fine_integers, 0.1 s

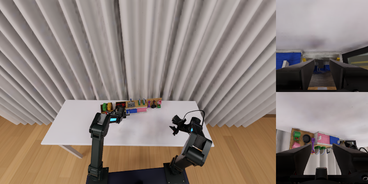R 296 -309 153, 57 49 -66, -66 76 0, 42. L 487 130 47, 63 3 -77, -4 100 1, 27. Camera -112 -5 1016, 68 -4 -73, -6 -100 0
29564,-30902,15281,-8110,21756,3694,4245,48705,12960,4737,-377,24527,321,2692

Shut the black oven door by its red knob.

29556,-30906,15259,-8110,21761,3696,4322,47095,16341,9505,-490,24123,333,3078
